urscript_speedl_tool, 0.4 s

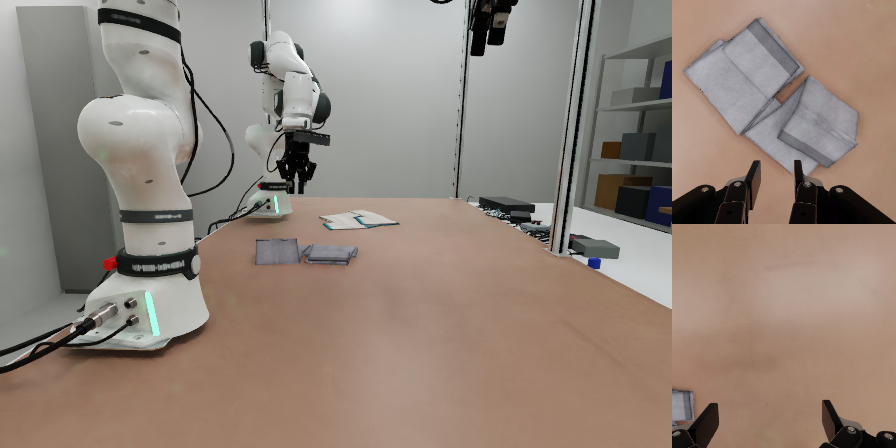R 232 -137 633, -5 100 5, -8 4 -100, 89. L -122 145 1157, -3 99 -14, -75 -11 -65, 32. Camera 340, 0 21 98, 100 0 0

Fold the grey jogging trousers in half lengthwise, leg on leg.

speedl(in_tool([0.000, 0.000, 0.000, 0.00, 0.00, 0.00]), a=5) # right
rq_move(0) # right
speedl(in_tool([-0.088, 0.021, 0.131, -0.30, 0.24, -1.10]), a=5) # left
rq_move(187) # left
